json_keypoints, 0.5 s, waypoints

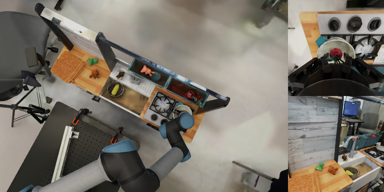R 751 -324 246, 19 0 -98, -1 100 0, 55. Camera 595 -127 1615, 10 6 -99, 48 -88 0
{"arm": {"points": [728.4, -323.7, 364.2, 751.5, -361.4, 246.5, 750.5, -286.0, 246.3]}}

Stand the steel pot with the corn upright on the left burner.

{"arm": {"points": [718.0, -323.5, 414.8, 741.3, -360.9, 297.1, 740.2, -286.4, 296.8]}}
